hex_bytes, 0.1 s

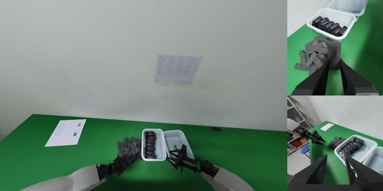R 183 714 230, -82 34 45, 55 32 77, 51. L -102 851 230, 62 65 44, 52 8 -85, 30. Base. Camera 985, 1 65 76, 100 -2 0

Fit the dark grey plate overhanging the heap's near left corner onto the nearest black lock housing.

8367E480C89A86178B7178988467EB7908AD80FC02800800800
